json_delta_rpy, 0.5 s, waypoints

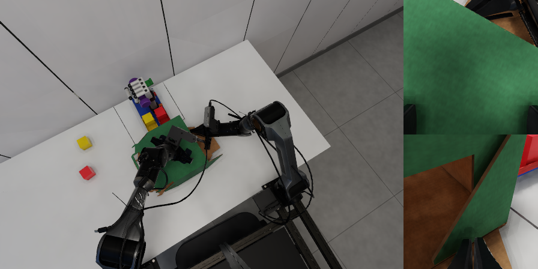R 398 -123 30, 52 78 -35, 83 -56 0, 0. L 338 -31 138, 22 -38 -90, -87 -49 0, 77. Camera 79 19 1038, 27 -16 -95, -51 -86 0

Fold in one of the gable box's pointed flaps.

{"right": {"position": {"x": -20.4, "y": -34.4, "z": 20.0}, "rotation": {"roll": 0.7, "pitch": -0.5, "yaw": 0.8}}, "left": {"position": {"x": -8.3, "y": 9.6, "z": -26.0}, "rotation": {"roll": 3.1, "pitch": 3.6, "yaw": 0.2}}}
